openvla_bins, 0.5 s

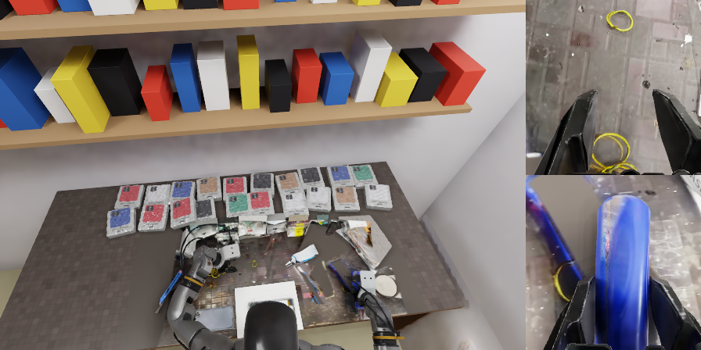R 353 421 1027, 4 5 100, 100 5 -4, 36. L -110 343 1058, 54 42 73, 25 74 -62, 39. Camera 1079, 0 -64 -77

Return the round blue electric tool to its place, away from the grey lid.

124 121 119 127 127 129 61 173 117 139 127 153 161 122
